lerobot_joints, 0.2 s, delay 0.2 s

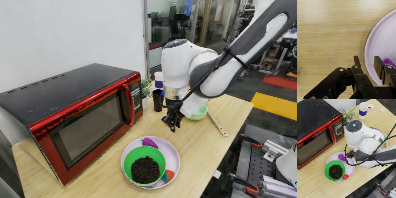R joints 5 5 14 -138 -9 139 37, 445 147 129, -6 -9 -99, 21 97 -10, 30. Camera 273 581 554, 50 -69 -53, -81 -58 0
{"j1.pos": 5.2, "j2.pos": 4.9, "j3.pos": 14.4, "j4.pos": -138.4, "j5.pos": -8.7, "j6.pos": 139.2, "j7.pos": 36.8, "grip.pos": 34}

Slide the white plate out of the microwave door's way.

{"j1.pos": 5.3, "j2.pos": 7.9, "j3.pos": 13.9, "j4.pos": -138.3, "j5.pos": -12.4, "j6.pos": 143.4, "j7.pos": 41.9, "grip.pos": 34}
